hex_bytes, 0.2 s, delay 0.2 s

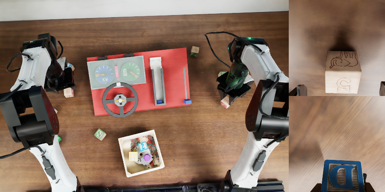R 316 839 304, -2 94 -34, 63 -25 -74, 30. L -293 847 348, 3 99 -12, 97 0 24, 61. Camera 895, 1 93 36, 100 -1 0

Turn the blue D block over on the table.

86285E8307649618E6FFF7F47C87E976F7CF63660E
